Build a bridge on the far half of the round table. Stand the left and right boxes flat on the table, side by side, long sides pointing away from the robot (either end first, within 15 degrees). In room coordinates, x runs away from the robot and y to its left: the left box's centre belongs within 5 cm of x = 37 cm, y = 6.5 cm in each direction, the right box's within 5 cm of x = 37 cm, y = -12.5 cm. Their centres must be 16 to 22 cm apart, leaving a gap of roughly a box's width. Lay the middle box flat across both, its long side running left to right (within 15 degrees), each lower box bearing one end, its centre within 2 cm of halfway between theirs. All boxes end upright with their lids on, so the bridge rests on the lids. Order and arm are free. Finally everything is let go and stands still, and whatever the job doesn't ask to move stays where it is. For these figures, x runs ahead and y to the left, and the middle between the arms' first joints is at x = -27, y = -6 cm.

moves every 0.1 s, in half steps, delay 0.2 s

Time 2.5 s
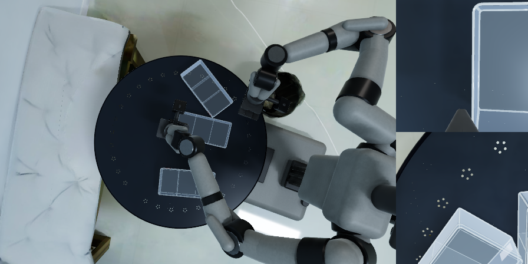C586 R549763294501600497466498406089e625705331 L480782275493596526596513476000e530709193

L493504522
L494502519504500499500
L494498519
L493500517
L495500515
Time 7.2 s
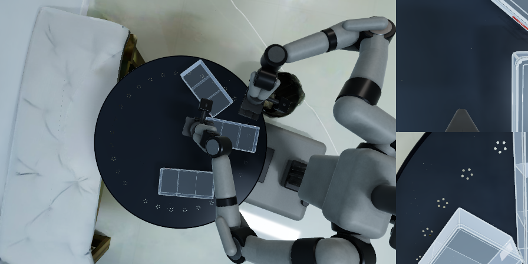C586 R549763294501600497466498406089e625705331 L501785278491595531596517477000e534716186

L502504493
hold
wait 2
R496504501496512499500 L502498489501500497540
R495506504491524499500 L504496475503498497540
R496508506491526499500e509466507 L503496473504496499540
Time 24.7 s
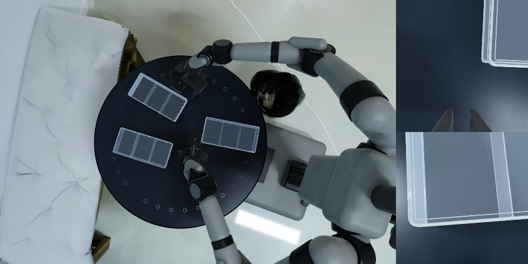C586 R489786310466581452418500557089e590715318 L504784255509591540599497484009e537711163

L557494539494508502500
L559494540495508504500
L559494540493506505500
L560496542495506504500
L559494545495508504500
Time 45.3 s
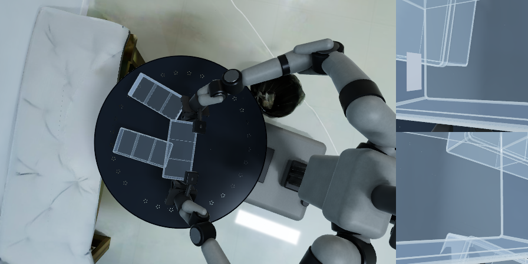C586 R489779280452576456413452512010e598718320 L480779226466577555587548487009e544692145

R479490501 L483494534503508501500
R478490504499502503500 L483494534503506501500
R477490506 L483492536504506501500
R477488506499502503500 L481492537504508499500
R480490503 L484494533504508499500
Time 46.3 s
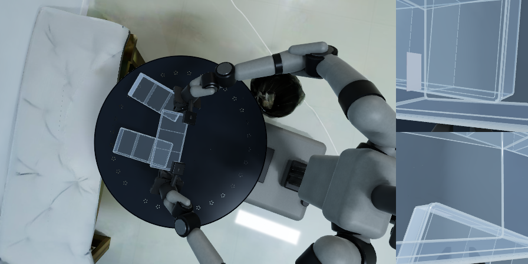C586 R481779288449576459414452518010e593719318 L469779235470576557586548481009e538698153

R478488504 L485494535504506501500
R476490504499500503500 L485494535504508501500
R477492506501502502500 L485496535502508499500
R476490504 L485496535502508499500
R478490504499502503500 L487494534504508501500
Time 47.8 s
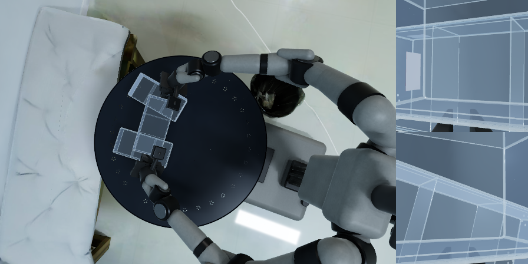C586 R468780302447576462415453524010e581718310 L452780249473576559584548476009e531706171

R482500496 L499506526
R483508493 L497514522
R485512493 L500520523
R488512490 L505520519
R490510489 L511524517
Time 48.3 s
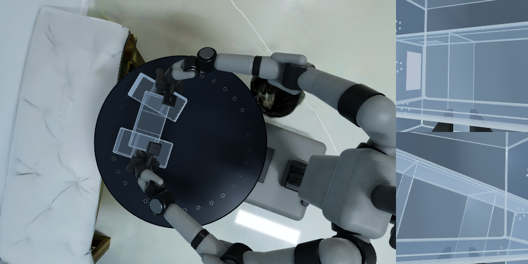C586 R466783305448576462415453523010e575717306 L448781252473576559584549476009e530708177

R491506486 L510516516
R494504489 L511512513
R497506491 L510510511
R499506496 L508510505
R501504502 L508508499
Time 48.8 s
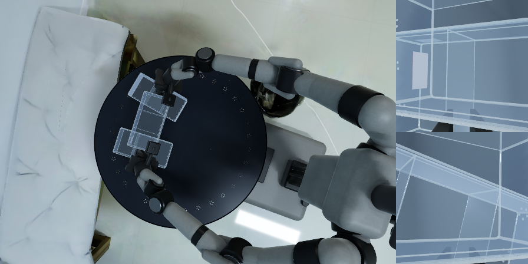C586 R464784305447576462415452523010e571716303 L448784252473576559584549476009e530710180

R503504503 L508510497
R505504507 L505508492
R505504509 L504508488
R504504511 L503510484497500499500
R505504515504502499500 L500510481
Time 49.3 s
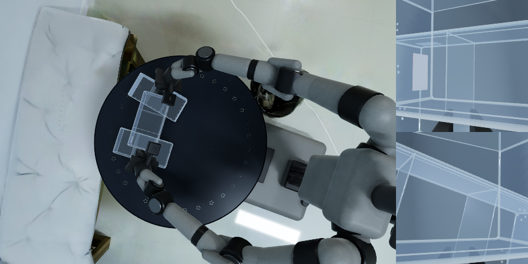C586 R465785305447575460416451523010e571716303 L448784253473575561583550475009e530710180

R505502513e509504507 L500510481
R507504521 L498510477495498498500
R508506523 L497510474495496498500
R511510526503504497500 L496512472493496498500
R511510524505504496500 L495512470494496500500
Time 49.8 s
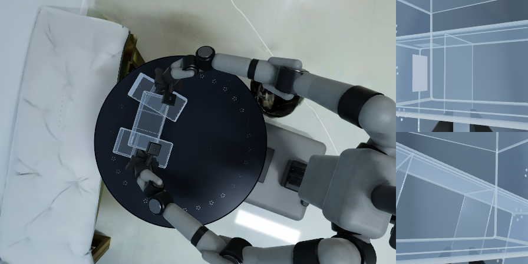C586 R464783306446574461416450522010e571716303 L449783253474575561583549474009e530710179

R513512529505506496500 L492512465494494500500
R513510529505506496500 L491512463494494500500
R513512531505506496500 L490512461492494501500
R513514531505506496500 L489512464492494501500
R512514528503506497500 L488510468494494500500
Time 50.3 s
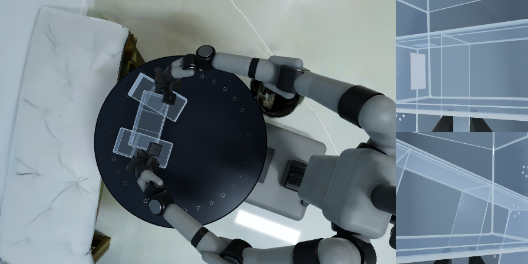C586 R464783306446575462416450521010e572716304 L449783252475576560583549473009e530710179

R510512522503504497500 L489510470496494499500
R509512520 L489512470496494499500
R510510522503504497500 L491514469496494499500
R508508523501506497500 L494514470496494499500
R507508519 L492510473496494499500
R504506511 L496508482
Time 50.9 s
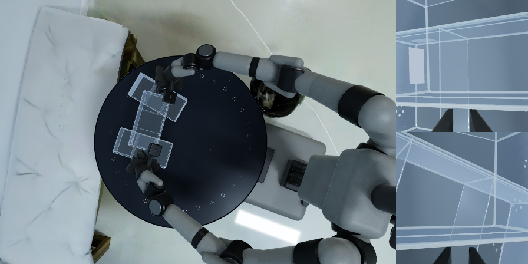C586 R465783308446576464416451521010e572716304 L449783251474576559583549473009e530709178

R501504504 L501504496
hold
hold
hold
hold
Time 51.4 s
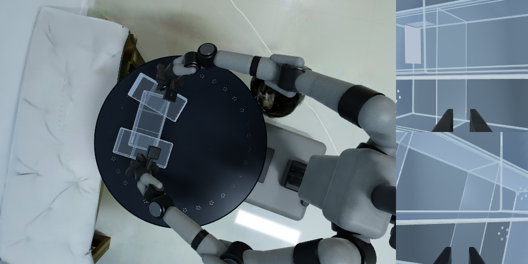C586 R466785310446577465416451522010e573716305 L448785248473577557584549474009e531709177

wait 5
R505490502502500499540 L502490493500500500540
R511480507502500499540 L504480488500500500540
R515472512502500499540 L502472482498500501540
R518476519501502497540 L498466484499500503540
R517486513501500497536 L500470487499500503535
R517486507501498497520 L502474487498500501520
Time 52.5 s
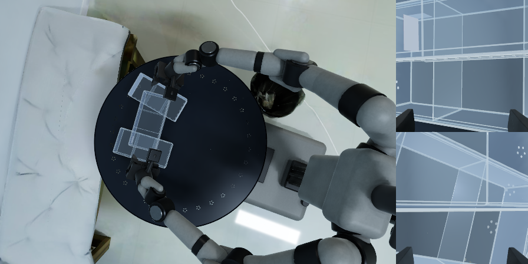C586 R467779312445577467416450523070e577715309 L449781245473578557584548475070e531707173

R519482506501500497506 L503472486498500501506
R518478508 L503470484
R519480512 L503468484
R519484510 L503472484498500501500
R519482506 L503472484
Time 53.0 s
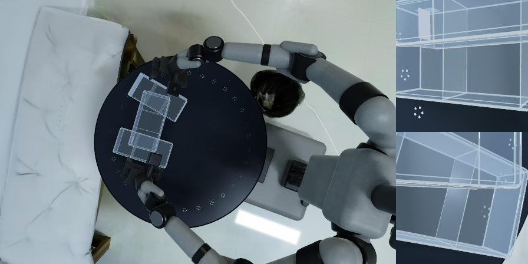C586 R470773315445577468417450522089e583714315 L450775241472578556584548475089e532702167

R519480506501500496500 L503472486499500503500
R519480506 L503470484
R518480508 L505470483
R516478509501500497500 L503470484498498501500
R511488502 L501482491
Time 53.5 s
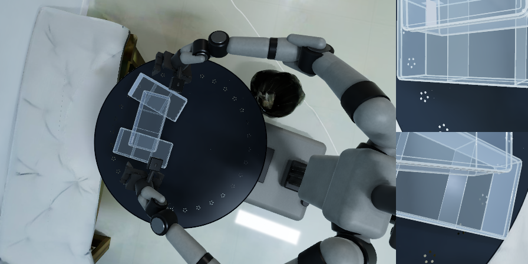C586 R473768317445578468416450523089e587712319 L452770237472578555584548475089e533698162

R508498497 L500490500
R504502494 L501496504
R502500493 L501498504
R502500493 L501498504
R502500495 L501498504
R501498496 L501498504
L499498503
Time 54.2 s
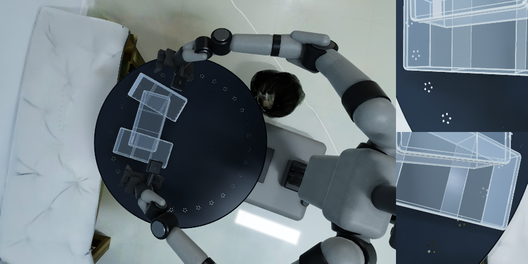C586 R475767318446578469416451523089e589711320 L452767236471579554584548475089e533695160

L499498503
hold
hold
hold
hold
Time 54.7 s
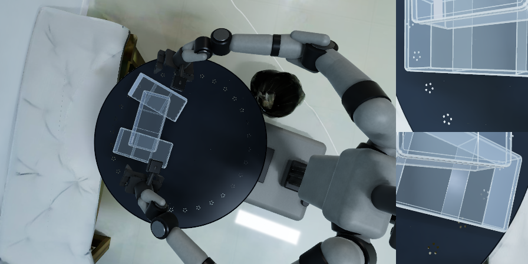C586 R475767318446578469416451522089e589711320 L451767236471579554584548475089e533695160

hold
hold
hold
hold
hold
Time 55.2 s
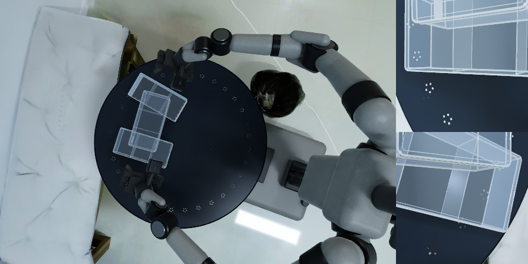C586 R475767318446578469416451522089e589711320 L451767236471579554584548475089e533695160

hold
hold
hold
hold
hold
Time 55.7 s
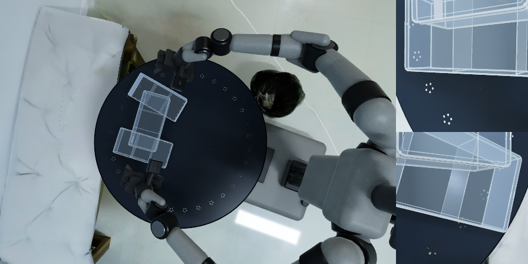C586 R475767318446578469416451522089e589711320 L451767236471579554584548475089e533695160

done
